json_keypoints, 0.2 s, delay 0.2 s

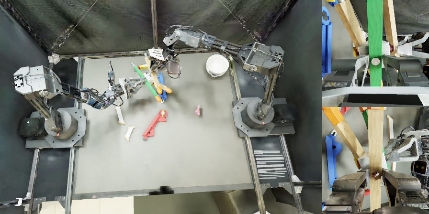R 196 18 192, -28 51 -81, -12 82 56, 20. L 170 66 151, 50 -86 -6, 3 -5 100, 20. Camera -283 1 1022, 34 -1 -94, -5 -100 -1
{"right": {"points": [230.4, -43.4, 289.2, 198.7, 1.2, 180.5, 194.1, 34.1, 202.7]}, "left": {"points": [110.5, 170.0, 158.2, 171.0, 65.2, 171.0, 169.7, 67.1, 131.3]}}

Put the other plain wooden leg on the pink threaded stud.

{"right": {"points": [221.1, -38.1, 274.0, 185.8, 13.3, 170.9, 183.5, 29.8, 181.9]}, "left": {"points": [109.2, 169.7, 158.0, 167.7, 64.5, 162.0, 167.1, 65.4, 142.0]}}
